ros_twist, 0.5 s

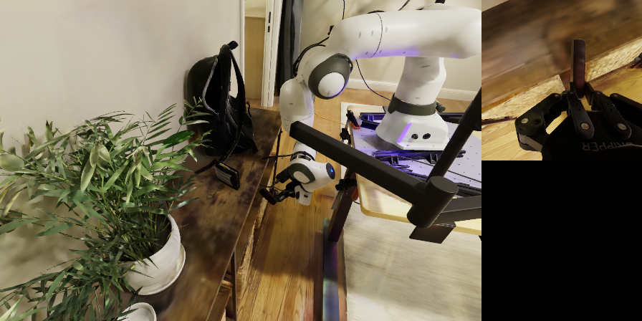R 386 7 -233, 59 -16 -79, -43 -89 -13, 21. Camera 340 848 656, 20 -76 -62, -97 -26 0

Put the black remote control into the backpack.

twist: {linear: {x: -0.015, y: -0.047, z: 0.145}, angular: {x: 0.28, y: -0.02, z: -0.64}}
gripper: {position: 0.000}
